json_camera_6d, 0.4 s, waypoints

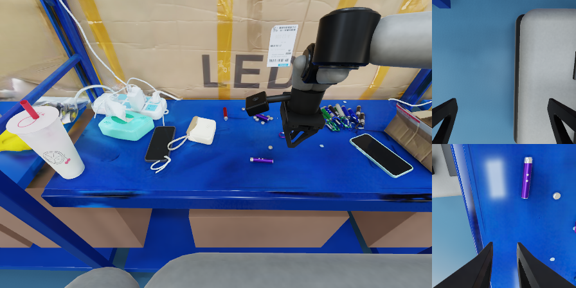R 169 -10 477, 1 71 71, 11 -70 70, 23. L -217 579 604, 2 47 88, 100 0 -2, 89. Base. Camera 459, -1 -70 -71
{"right": {"position": [0.169, -0.010, 0.477], "rotation": [-0.993, -0.071, 0.089, 0.114, -0.704, 0.701], "gripper": 0.023}, "left": {"position": [-0.217, 0.579, 0.604], "rotation": [0.006, -0.882, 0.471, 1.000, -0.005, -0.021], "gripper": 0.089}, "base": [0.000, 0.000, 0.000]}

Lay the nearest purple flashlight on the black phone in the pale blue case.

{"right": {"position": [0.169, -0.010, 0.477], "rotation": [-0.993, -0.072, 0.090, 0.114, -0.704, 0.701], "gripper": 0.023}, "left": {"position": [-0.217, 0.579, 0.604], "rotation": [0.006, -0.881, 0.472, 1.000, -0.005, -0.021], "gripper": 0.089}, "base": [0.019, 0.005, 0.002]}
